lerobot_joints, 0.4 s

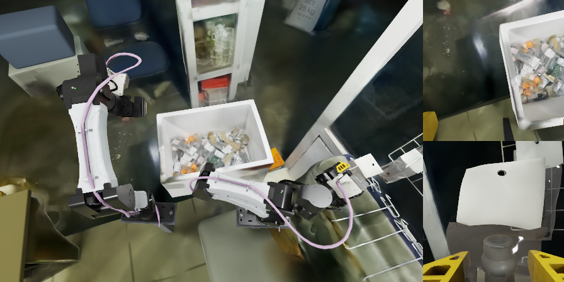R joints -107 11 21 -3 -51 11, 74 -421 625, 56 -82 9, -82 -57 -9, 43. L joints 14 76 98 -84 5 11, 270 275 641, 48 3 -87, 3 -100 -1, 94. Camera -155 -16 1212, 48 1 -88, 3 -100 1
{"right_j1.pos": -106.5, "right_j2.pos": 10.5, "right_j3.pos": 21.5, "right_j4.pos": -2.9, "right_j5.pos": -50.6, "right_j6.pos": 11.5, "right_grip.pos": 46, "left_j1.pos": 13.7, "left_j2.pos": 76.3, "left_j3.pos": 98.2, "left_j4.pos": -83.6, "left_j5.pos": 5.1, "left_j6.pos": 10.9, "left_grip.pos": 100}

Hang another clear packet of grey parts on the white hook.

{"right_j1.pos": -106.7, "right_j2.pos": 8.8, "right_j3.pos": 21.8, "right_j4.pos": 2.3, "right_j5.pos": -49.2, "right_j6.pos": 13.1, "right_grip.pos": 0, "left_j1.pos": 13.7, "left_j2.pos": 76.3, "left_j3.pos": 98.2, "left_j4.pos": -83.6, "left_j5.pos": 5.1, "left_j6.pos": 10.9, "left_grip.pos": 100}
